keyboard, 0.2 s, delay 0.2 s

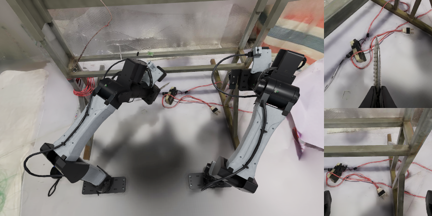R 287 488 436, -3 57 82, 100 0 4, 98. L -29 578 439, 52 68 51, 69 1 -72, 7. Camera 927, -1 85 52, 100 2 0

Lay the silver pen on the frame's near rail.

L> r6 w19 q6 x7
